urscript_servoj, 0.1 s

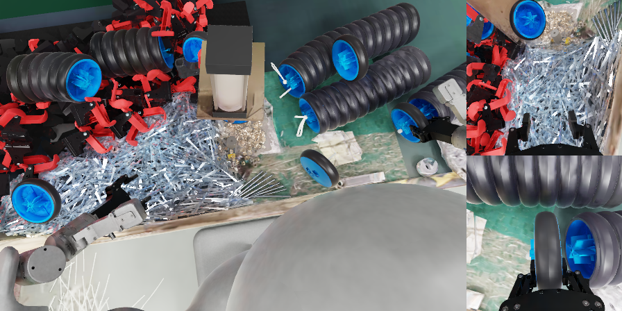R joints -29 37 31 -102 -4 39 51, 339 -486 121, 54 7 -84, 36 -92 15, 31. L joints 62 46 -36 -128 -4 -2 -44, 270 273 207, 54 -52 -66, -84 -34 -42, 53. Camera 115 74 944, 26 -4 -96, -17 -99 0
servoj([-0.4999, 0.6426, 0.5477, -1.7833, -0.0619, 0.6791, 0.8961]) # right
rq_move(144) # right
servoj([1.0772, 0.8098, -0.6268, -2.2403, -0.0611, -0.0321, -0.7703]) # left
rq_move(65) # left

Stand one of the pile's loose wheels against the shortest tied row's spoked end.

servoj([-0.4625, 0.6672, 0.5353, -1.7047, -0.0561, 0.6368, 0.9032]) # right
rq_move(195) # right
rq_move(62) # left
